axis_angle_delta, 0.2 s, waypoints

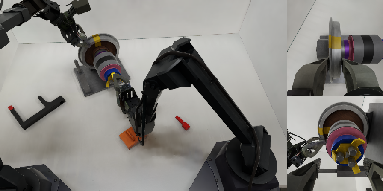R 353 31 121, 95 32 2, 1 3 -100, 67. L 516 125 181, 14 -47 -87, -95 -30 1, 23. Camera -119 -3 715, 56 -8 -83, -15 -99 -1

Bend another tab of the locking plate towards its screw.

right position: 0.0 -0.9 -1.5; rotation: -0.61 0.74 -0.29 0.9; gripper: 6.8
left position: 0.0 0.0 0.0; rotation: -0.47 -0.39 0.79 0.1; gripper: 0.1
